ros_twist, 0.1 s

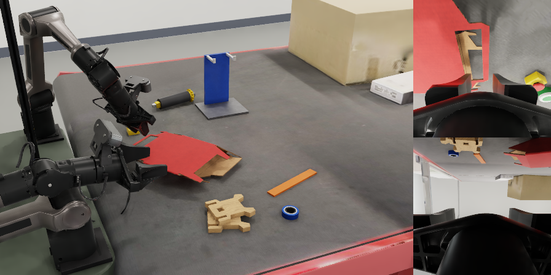R 183 -286 172, 98 9 -18, -9 100 -3, 86. L 244 31 89, 43 25 -87, -53 85 -3, 29. Camera -63 -1136 692, 35 81 -47, 92 -40 0

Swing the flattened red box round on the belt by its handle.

right_twist: {linear: {x: 0.000, y: 0.000, z: 0.000}, angular: {x: 0.00, y: 0.00, z: 0.00}}
right_gripper: {position: 0.086}
left_twist: {linear: {x: 0.004, y: 0.002, z: -0.016}, angular: {x: 0.02, y: 0.01, z: 0.04}}
left_gripper: {position: 0.028}
